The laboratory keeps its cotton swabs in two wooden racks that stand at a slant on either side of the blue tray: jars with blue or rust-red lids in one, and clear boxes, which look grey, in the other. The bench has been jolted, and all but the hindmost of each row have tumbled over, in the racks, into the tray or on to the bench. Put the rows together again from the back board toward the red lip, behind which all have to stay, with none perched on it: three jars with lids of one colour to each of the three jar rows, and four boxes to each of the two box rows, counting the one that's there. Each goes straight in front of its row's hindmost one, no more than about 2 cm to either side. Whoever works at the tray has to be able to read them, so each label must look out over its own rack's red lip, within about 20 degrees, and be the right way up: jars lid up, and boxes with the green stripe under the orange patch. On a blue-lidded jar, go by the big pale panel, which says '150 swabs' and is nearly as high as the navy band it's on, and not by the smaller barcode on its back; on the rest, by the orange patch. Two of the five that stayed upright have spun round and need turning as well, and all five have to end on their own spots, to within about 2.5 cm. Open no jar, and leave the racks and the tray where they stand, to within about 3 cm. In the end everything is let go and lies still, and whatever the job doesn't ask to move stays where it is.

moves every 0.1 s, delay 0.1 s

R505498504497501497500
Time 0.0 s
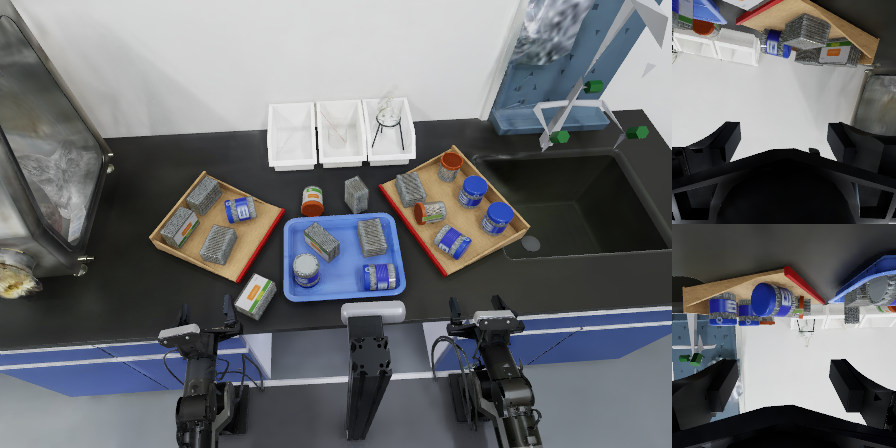C556 R579723345494528596400497495085 L428713340489510599403519487085

R509496508494503494500
R515485518494505489500
R519470527498505486500
R521464535501504484500
R520466539501501482500
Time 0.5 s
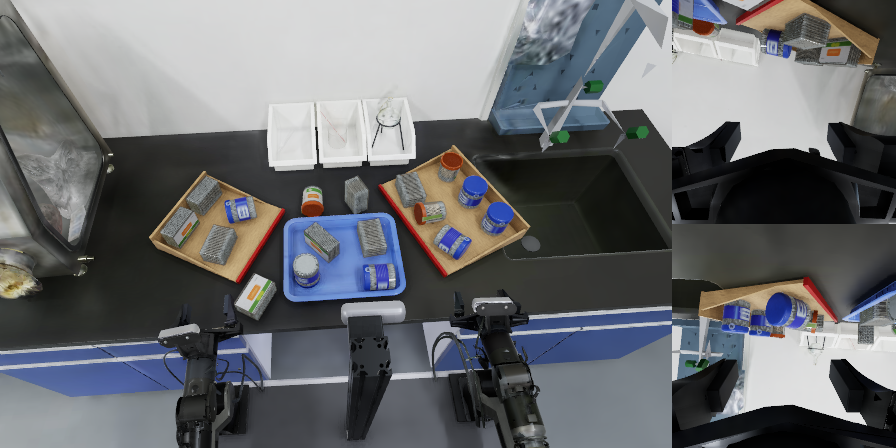C556 R584722350503539592400509500085 L428713340489510599403519487085

R517472534502499483500
R514480537501496484500
R513486541500494484500
R510488537500493487500
R507490538501490489500
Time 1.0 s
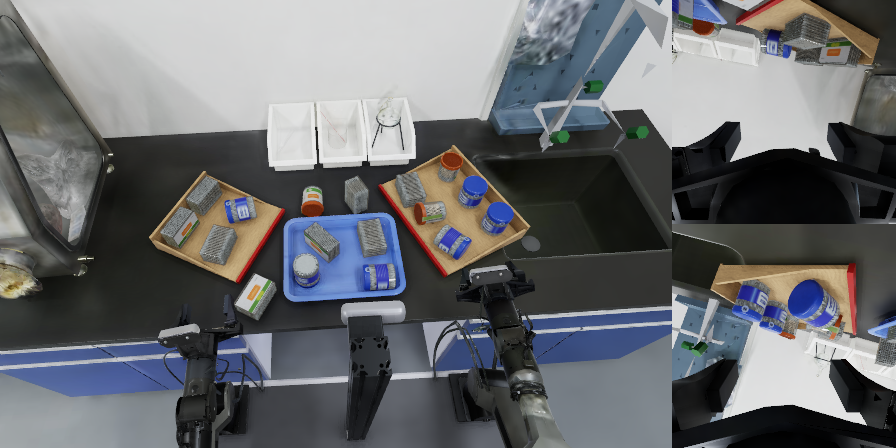C556 R590719365510542590406533495085 L428713340489510599403519487085

R506494540501487491500
R503495538501487493500
R502495540502484494500
R503496542503483496500
R504492532504487497500
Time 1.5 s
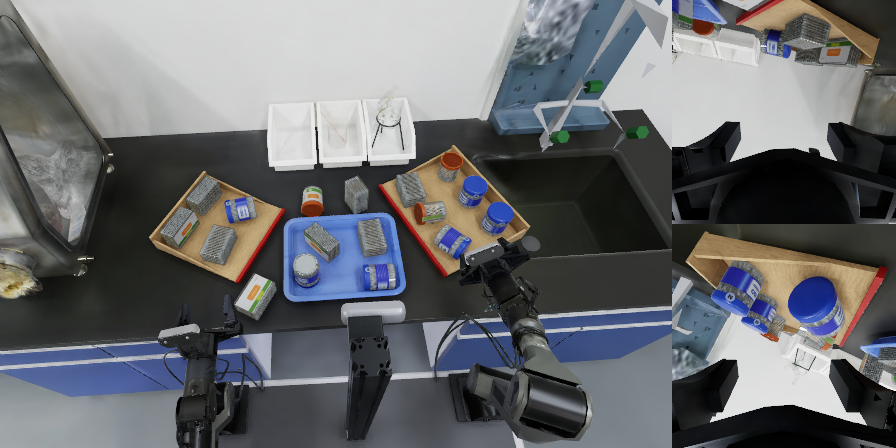C556 R590723381494546589413542473085 L428713340489510599403519487085

R503492529505485499500
R505493529506483500500
R506498526505480503500
R506501521504479504500
R507508511501480507500
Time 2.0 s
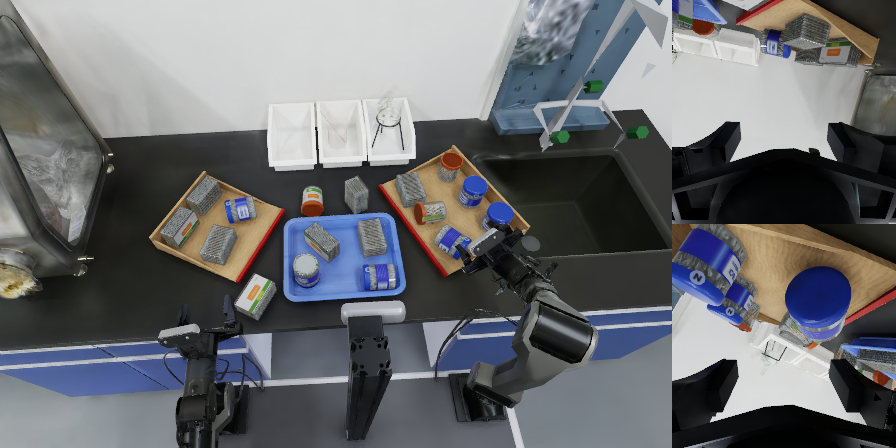C556 R590728391467544583424540449085 L428713340489510599403519487085

R508513505499482509500
R507505502500490507500
R507503500500493507500
R508501499500495507500
R509502499500496507500
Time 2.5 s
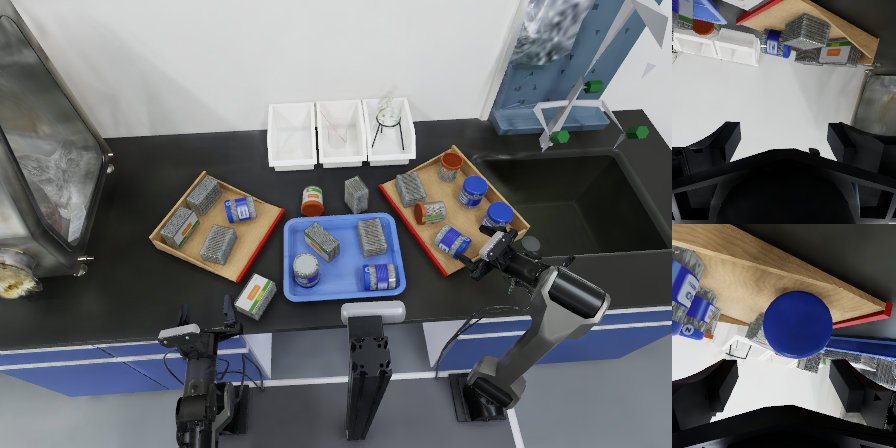C556 R590738390444544571433526431085 L428713340489510599403519487085

R508500500500497505500
R508497501501499504500
R508494502502500503500
R508492502502501503500
R508491502502501502500
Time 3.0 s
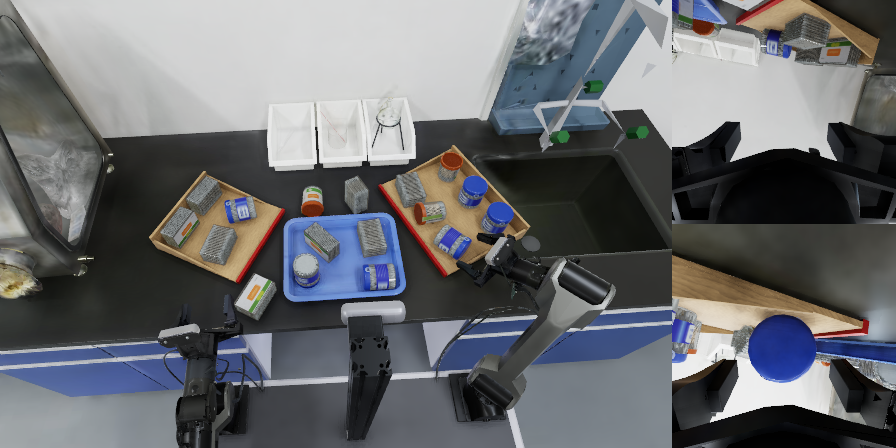C556 R590744388437543565436518425085 L428713340489510599403519487085

R506490502503500503500
R505489502503500504500
R504485503504500504500
R503480504505500503500
R501477504506500503500
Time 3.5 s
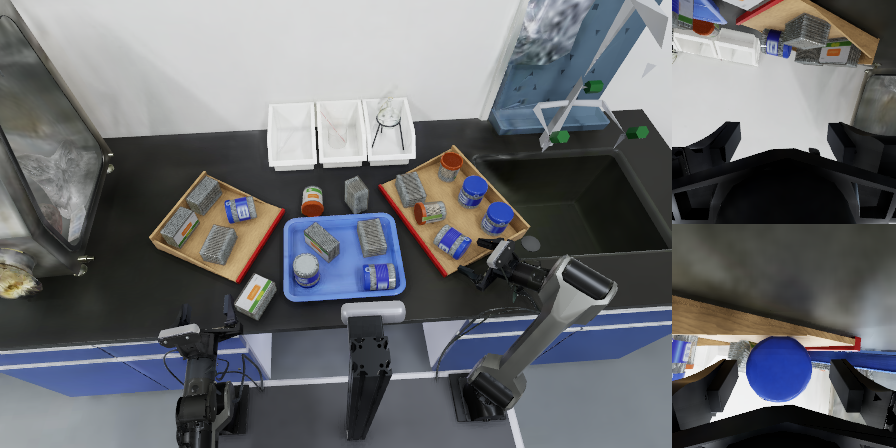C556 R592749387435545562437513424085 L428713340489510599403519487085

R501476505507501503500
R501475505507501503500
R501475505507501503500
R499475504507500503500
R497478504506500503500
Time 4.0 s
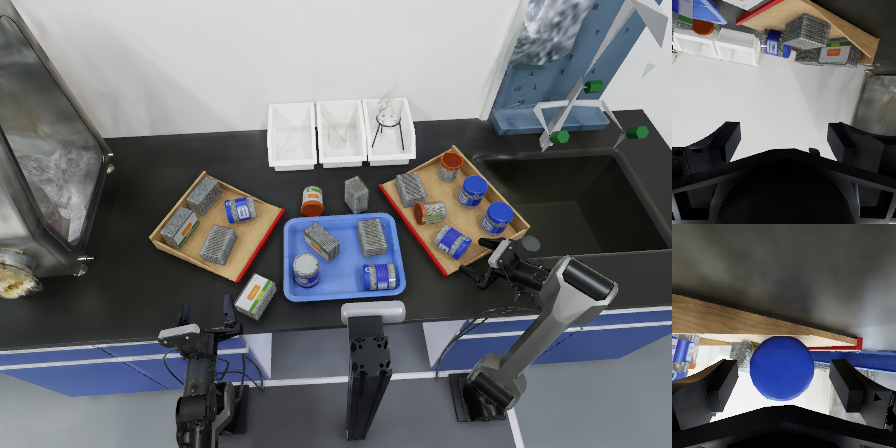C556 R593747388436544563436515425085 L428713340489510599403519487085

R495483502505499504500
R494487501504498505500
R493489500503498505500
R493490499503497505500
R492490499503497504500
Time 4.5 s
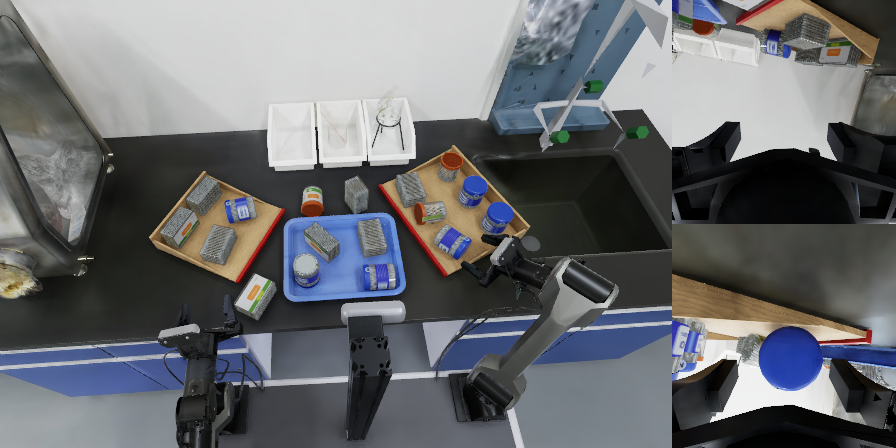C556 R594745389437544565435516426085 L428713340489510599403519487085

R492490499503497504500
R492490499503497504500
R492491499503497504500
R492491499503497504500
R492491499503497504500
R492491499503497504500
R492491499503497504500
R487495503503497504500
R481498508503497504500
R478502512503497504500
R477506514502497504500
R480508513501498503500
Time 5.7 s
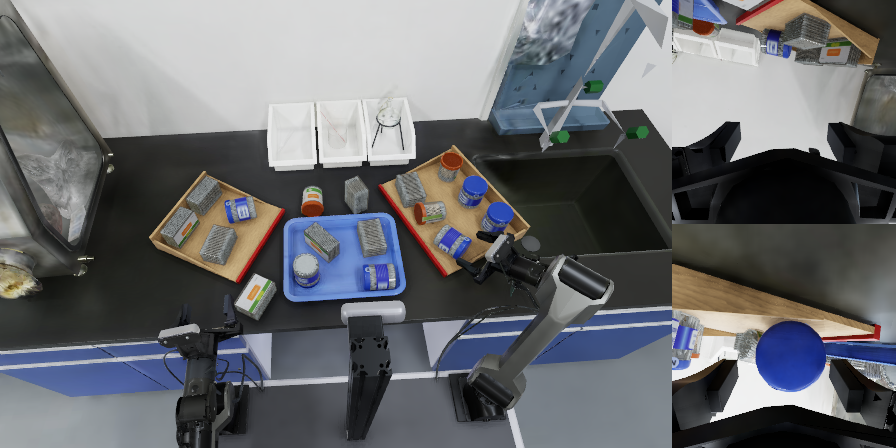C556 R589745392436541565436516425085 L428713340489510599403519487085

R483508513
R488508513
R491508512
R494508509
R496509507
